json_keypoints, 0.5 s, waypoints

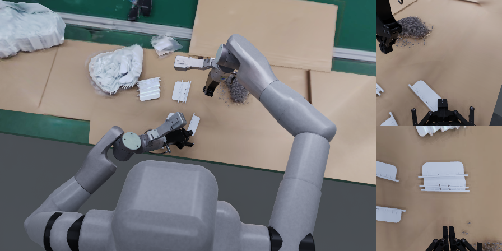R 527 -57 46, 4 25 -97, 99 -12 1, 2. L 365 -8 28, 41 -72 -56, -87 -49 -1, 0. Camera -15 -25 1175, 34 2 -94, 7 -100 0
{"right": {"points": [522.1, -87.3, 162.0, 516.2, -56.0, 45.8, 538.4, -58.7, 46.1]}, "left": {"points": [315.9, 78.0, 95.2, 356.0, -13.3, 27.7, 373.4, -3.5, 27.8]}}

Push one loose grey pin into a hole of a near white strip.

{"right": {"points": [454.8, -121.4, 126.8, 449.9, -33.7, 44.3, 469.9, -34.9, 44.4]}, "left": {"points": [316.0, 78.0, 95.3, 356.0, -13.3, 27.7, 373.4, -3.5, 27.8]}}
